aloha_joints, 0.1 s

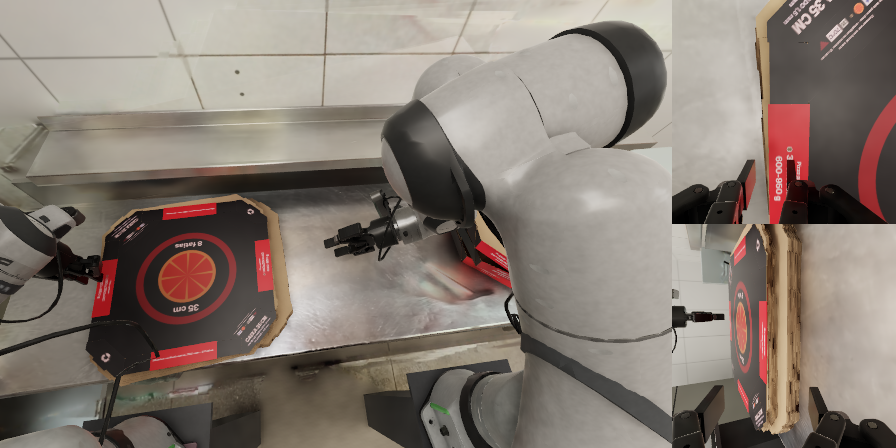R joints 33 45 -30 -135 97 93 -84, 386 -92 100, -4 91 -40, 2 -40 -91, 70. L joints 15 25 6 -147 -29 169 45, 377 491 78, 0 -5 -100, 5 -100 5, 30. Camera 71 -8 833, 46 -12 -88, -13 -99 7
[0.262, 0.428, 0.110, -2.569, -0.502, 2.955, 0.793, 0.34, 0.574, 0.788, -0.530, -2.354, 1.689, 1.628, -1.463, 0.80]

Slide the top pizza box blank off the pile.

[0.283, 0.448, 0.085, -2.572, -0.519, 2.981, 0.811, 0.34, 0.574, 0.788, -0.530, -2.354, 1.689, 1.628, -1.463, 0.80]
